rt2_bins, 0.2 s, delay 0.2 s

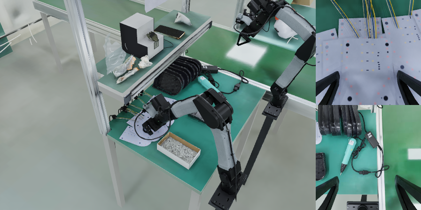R 281 -352 302, 46 3 -89, 1 -100 -2, 98. L 466 223 27, 57 -8 -82, -12 -99 1, 97. Camera -85 952 1059, 41 -59 -70, -82 -58 0

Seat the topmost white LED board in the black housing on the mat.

0 128 128 128 128 128 128 0 128 127 129 128 128 128 0
